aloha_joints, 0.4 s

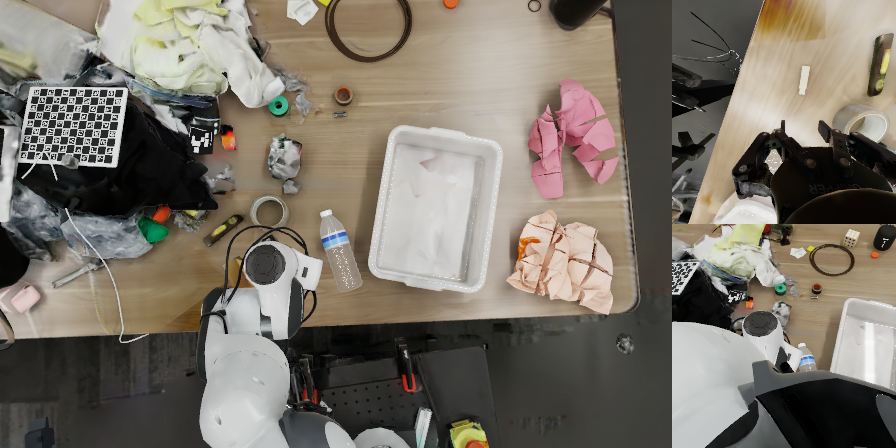R joints 55 30 -27 -138 35 162 61, 443 173 67, 1 -2 -100, 90 44 0, 60. Camera 404 61 1352, 10 -1 -100, -9 -100 0
[0.954, 0.522, -0.468, -2.415, 0.618, 2.828, 1.071, 0.69]

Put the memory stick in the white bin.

[1.013, 0.566, -0.428, -2.378, 0.674, 2.829, 1.198, 0.68]
